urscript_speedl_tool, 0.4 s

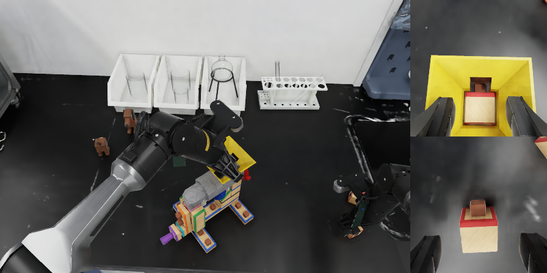R 388 720 316, 2 100 0, 92 -1 39, 60. L 44 525 386, 47 80 37, 60 1 -80, 40. Camera 766, 0 76 65, 100 0 0

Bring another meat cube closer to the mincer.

speedl(in_tool([0.001, -0.001, 0.026, 0.00, -0.01, -0.01]), a=5) # right
rq_move(100) # right
speedl(in_tool([0.000, 0.000, 0.000, 0.00, 0.00, 0.00]), a=5) # left
rq_move(150) # left
